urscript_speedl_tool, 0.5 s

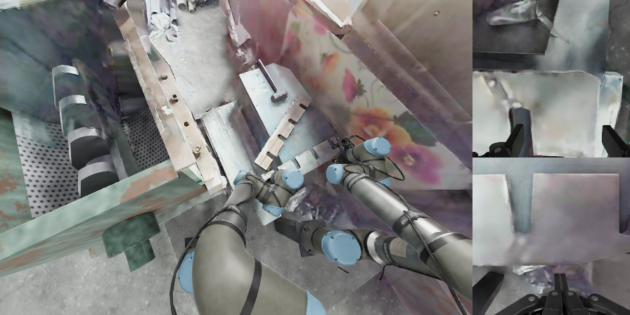R 592 857 220, 5 100 6, 88 -8 47, 1. L 256 894 132, 2 99 12, -87 8 -49, 87. Camera 895, 6 96 27, 100 -6 0

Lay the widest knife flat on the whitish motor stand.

speedl(in_tool([-0.002, 0.000, 0.008, 0.00, 0.00, 0.00]), a=5) # right
rq_move(255) # right
speedl(in_tool([0.003, 0.000, 0.009, 0.00, 0.00, 0.00]), a=5) # left
rq_move(1) # left
